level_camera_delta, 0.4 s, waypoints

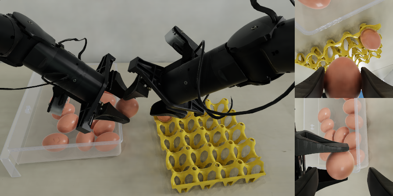R -6 295 330, -65 68 33, 74 67 7, 59. L -44 326 343, 68 72 9, 18 -29 94, 42. Camera 457, 0 66 75, 100 -1 0

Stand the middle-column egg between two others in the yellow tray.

R470525512500498500501 L500500500500500500494
